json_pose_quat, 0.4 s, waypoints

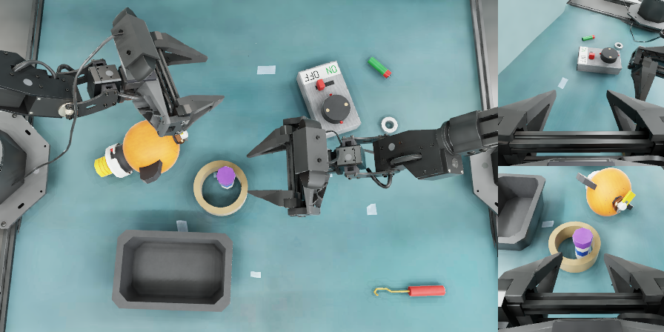R -17 10 84, -3 88 -47, 100 4 1, 55. L 115 89 155, 31 -85 -43, -92 -38 7, 67. Camera -151 35 781, 20 -2 -98, 0 -100 2
{"right": {"position": [-0.017, 0.010, 0.084], "rotation": [0.367, -0.592, -0.621, -0.358], "gripper": 0.055}, "left": {"position": [0.115, 0.089, 0.155], "rotation": [0.322, 0.713, -0.457, 0.423], "gripper": 0.067}}

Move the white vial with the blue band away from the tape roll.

{"right": {"position": [-0.017, 0.016, 0.085], "rotation": [0.370, -0.592, -0.619, -0.360], "gripper": 0.054}, "left": {"position": [0.116, 0.087, 0.158], "rotation": [0.324, 0.709, -0.458, 0.428]}}
